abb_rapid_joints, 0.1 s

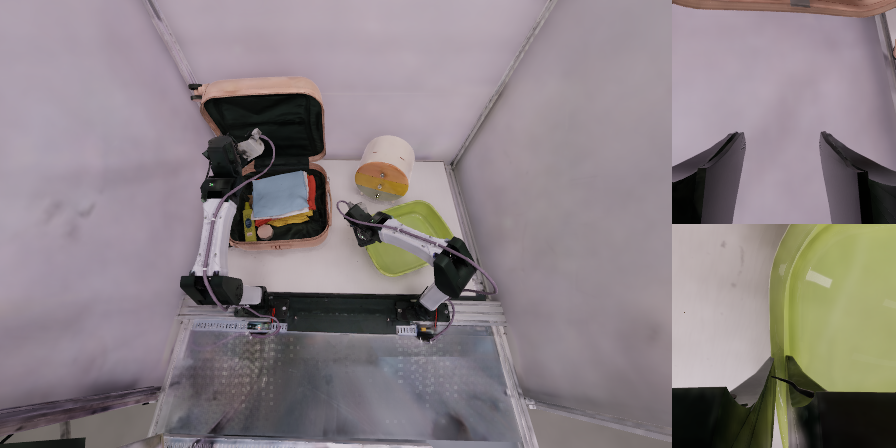R joints 48 94 69 -47 17 24, 249 -87 90, 43 2 -90, 32 -94 13, 4. L joints 1 79 92 -31 -19 61, 403 401 398, 89 36 -29, -10 -47 -88, 49. Camera -165 19 969, 49 1 -87, 2 -100 0
T_ROB_R: MoveAbsJ [47.9,93.6,68.9,-46.9,17.5,24.1], vmax, fine, tool0;
T_ROB_R: g_MoveTo 3.6;
T_ROB_L: MoveAbsJ [1.5,79.4,91.7,-30.5,-19.4,60.5], vmax, fine, tool0;
T_ROB_L: g_MoveTo 48.9;

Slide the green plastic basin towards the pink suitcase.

T_ROB_R: MoveAbsJ [47.6,101.4,77.2,-50.6,19.0,33.3], vmax, fine, tool0;
T_ROB_R: g_MoveTo 0.0;
T_ROB_L: MoveAbsJ [1.9,76.6,89.3,-38.3,-21.8,46.8], vmax, fine, tool0;
T_ROB_L: g_MoveTo 54.2;
